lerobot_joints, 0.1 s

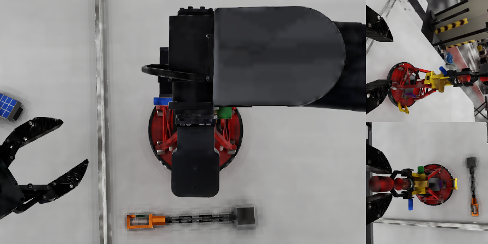R joints -99 -28 100 -107 16 -4 81, 451 -29 331, 27 -5 -96, 10 99 -3, 32. L joints -12 71 -51 -107 35 -11 -13, 408 168 200, 51 -74 -43, -86 -48 -19, 64. Camera 203 11 1071, 25 -2 -97, -8 -100 0
{"right_j1.pos": -99.2, "right_j2.pos": -28.2, "right_j3.pos": 100.5, "right_j4.pos": -106.6, "right_j5.pos": 16.5, "right_j6.pos": -3.7, "right_j7.pos": 80.7, "right_grip.pos": 33, "left_j1.pos": -11.9, "left_j2.pos": 71.1, "left_j3.pos": -50.5, "left_j4.pos": -107.0, "left_j5.pos": 35.4, "left_j6.pos": -10.6, "left_j7.pos": -13.2, "left_grip.pos": 64}

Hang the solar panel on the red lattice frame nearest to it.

{"right_j1.pos": -100.6, "right_j2.pos": -28.6, "right_j3.pos": 99.2, "right_j4.pos": -107.9, "right_j5.pos": 14.8, "right_j6.pos": -3.4, "right_j7.pos": 82.2, "right_grip.pos": 33, "left_j1.pos": -20.1, "left_j2.pos": 74.3, "left_j3.pos": -48.4, "left_j4.pos": -110.4, "left_j5.pos": 32.8, "left_j6.pos": 2.4, "left_j7.pos": -23.1, "left_grip.pos": 65}
